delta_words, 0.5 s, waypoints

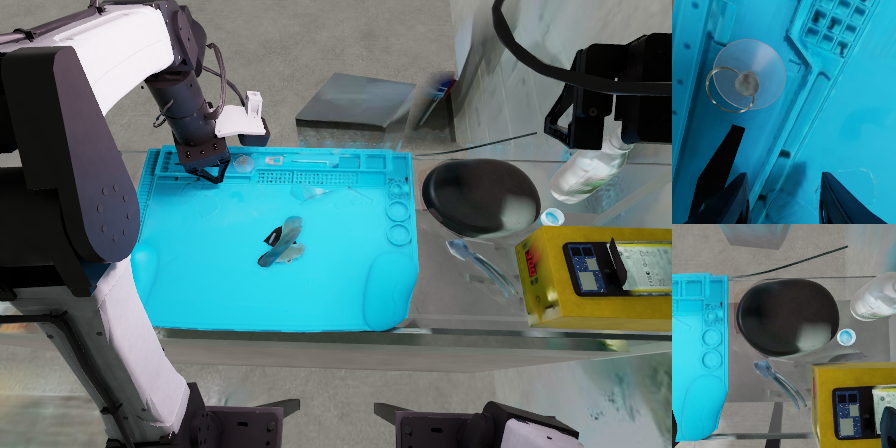R 235 247 205, 0 89 46, 100 2 -4, 98. L -200 509 331, -1 100 -5, 37 -5 -93, 36. Camera 550, 0 91 41, 100 0 0

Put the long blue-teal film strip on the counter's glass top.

R right 0 L right 89 up 12 near 59 tipaway 3 ccw 39 tipleft 1 open 9
